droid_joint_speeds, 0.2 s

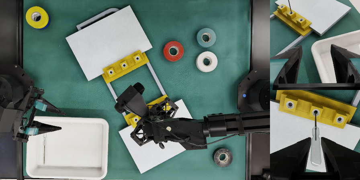R joints 8 16 -2 0 76 52, -67 -47 158, 0 -1 -100, 72 -69 1, 9. L joints -16 -62 77 -15 7 16, -75 230 196, -28 -88 -37, -95 31 -1, 39. Camera 33 20 884, -2 -2 -100, 2 -100 2

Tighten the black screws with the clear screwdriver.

[-0.01, 0.00, 0.02, 0.00, -0.01, 2.08, 1.00, 0.00, 0.00, 0.00, 0.00, 0.00, 0.00, 0.43]
